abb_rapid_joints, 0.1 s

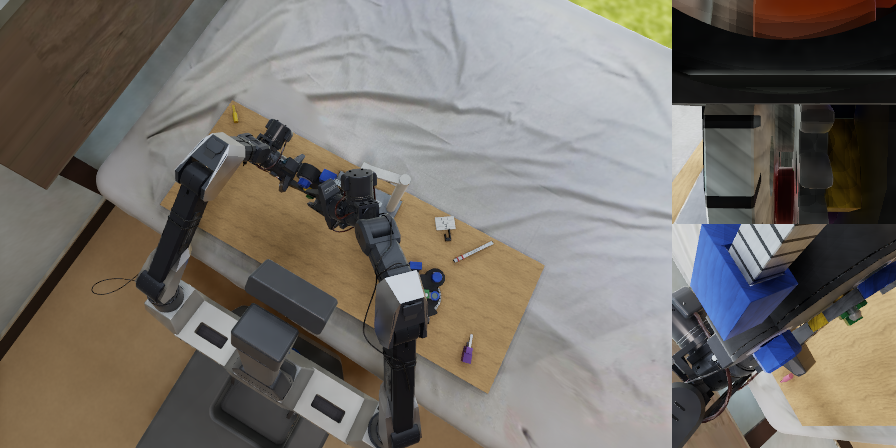R joints 45 127 -123 33 23 79, 364 107 309, 4 79 -61, -49 -51 -70, 29. L joints -4 130 -87 16 -61 74, 431 151 154, 4 -89 -45, -100 -5 1, 36. Camera 148 -81 1229, 20 11 -97, 49 -87 0
T_ROB_R: MoveAbsJ [45.5,127.3,-122.8,33.2,23.4,79.2], vmax, fine, tool0;
T_ROB_R: g_MoveTo 29.4;
T_ROB_L: MoveAbsJ [-4.4,130.5,-87.2,15.6,-60.8,73.7], vmax, fine, tool0;
T_ROB_L: g_MoveTo 35.9;

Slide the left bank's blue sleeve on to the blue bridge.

T_ROB_R: g_MoveTo 28.7;
T_ROB_L: MoveAbsJ [-5.5,130.5,-87.1,14.2,-60.6,72.0], vmax, fine, tool0;
T_ROB_L: g_MoveTo 0.0;
